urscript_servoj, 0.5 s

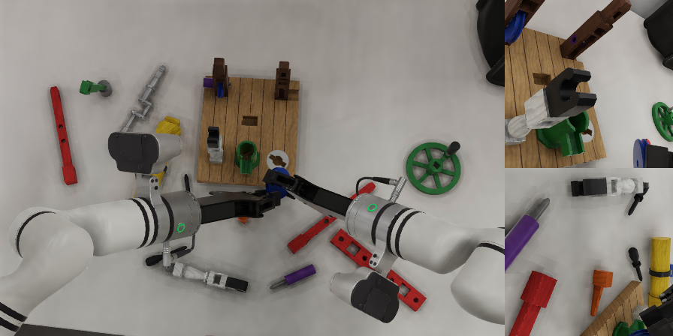R joints 32 88 -150 -89 -124 -13 73, 350 -9 88, 37 67 -64, 14 64 75, 43. L joints -5 -113 112 94 123 50 -190, 329 15 89, 36 -68 -64, -21 -73 65, 19. Camera 105 10 1018, 27 3 -96, 10 -99 0
servoj([0.5637, 1.5443, -2.6226, -1.5451, -2.1623, -0.2208, 1.2746]) # right
rq_move(78) # right
servoj([-0.0937, -1.9718, 1.9624, 1.6342, 2.1443, 0.8776, -3.3118]) # left
rq_move(177) # left

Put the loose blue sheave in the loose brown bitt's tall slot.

rq_move(255) # right
servoj([-0.1325, -1.9485, 2.0154, 1.5999, 2.1378, 0.8129, -3.3483]) # left
